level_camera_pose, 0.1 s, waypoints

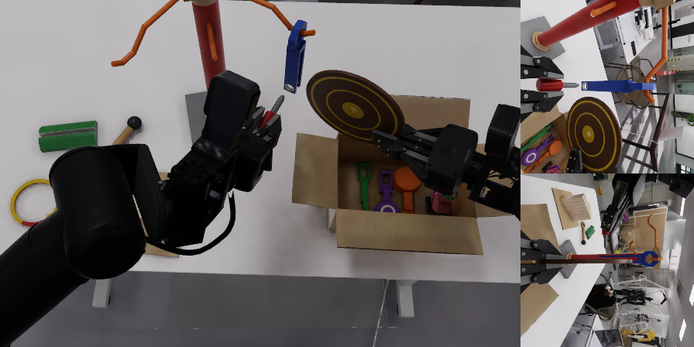R 181 656 350, -84 21 49, 50 -1 86, 5. L 6 615 349, 41 51 76, 88 0 -48, 18. Camera 861, 0 91 40, 100 0 0
R545664338416521549550499586005 L502654337541551576588500452018

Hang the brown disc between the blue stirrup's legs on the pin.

R542665338414520547548501588000 L502654337541551576588500453000
